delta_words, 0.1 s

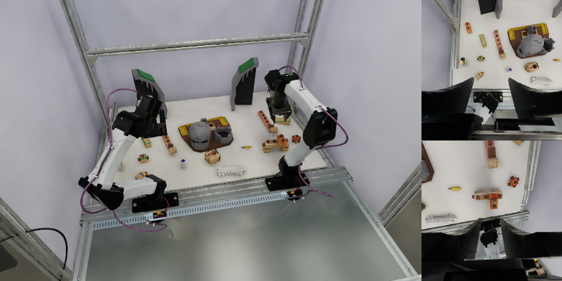R 319 782 965, 14 92 36, 98 -18 10, 45. L -249 707 797, -15 60 79, 98 0 18, 84. Camera 999, 0 69 73, 100 0 0

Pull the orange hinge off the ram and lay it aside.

R right 13 down 28 away 9 tipnear 12 ccw 1 tipleft 4 close 1
